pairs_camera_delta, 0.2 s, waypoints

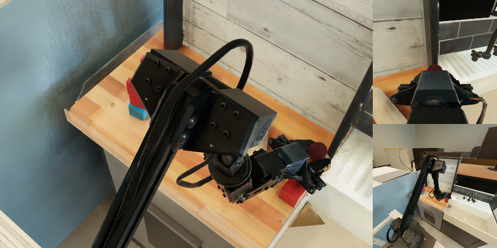R 190 48 706, 80 -20 57, 51 71 -48, 27. Camera 657, 0 -55 -83

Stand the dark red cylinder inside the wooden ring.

position x=+0 y=-1 z=-1 rotation rx=+0.1 ry=+0.3 rz=+0.5 grip=+21
